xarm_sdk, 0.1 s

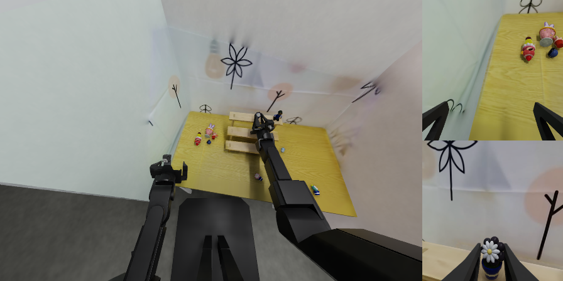R 644 -224 203, 97 7 22, 6 -100 5, 27. L 402 205 150, 82 10 -56, 2 -99 -15, 99. Base. Camera 220 26 676, 50 0 -86, 0 -100 0
right.set_servo_cartesian([644.3, -224.4, 203.1, 14.1, -77.1, 169.8])
right.set_gripper_position(231)
left.set_servo_cartesian([401.6, 205.1, 150.0, -164.8, -54.8, -11.3])
left.set_gripper_position(841)
base.move(0.0, 0.0, 0.0)

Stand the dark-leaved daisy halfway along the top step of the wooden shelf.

right.set_servo_cartesian([645.7, -224.3, 200.4, 14.2, -77.1, 169.8])
right.set_gripper_position(81)
left.set_servo_cartesian([401.7, 205.2, 150.0, -164.8, -54.9, -11.2])
base.move(-0.1, -0.1, 0.0)
